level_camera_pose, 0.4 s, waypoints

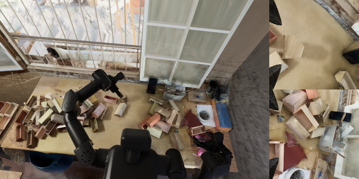R 482 1083 382, -23 59 78, 96 2 27, 95. L -91 1125 742, 35 91 21, 52 -1 -85, 82. Camera 1272, 2 82 57, 100 -3 0
R621771345477559578596502527095 L477781435535591521552499415082

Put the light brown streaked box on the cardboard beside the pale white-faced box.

L474764433535591522552500415082
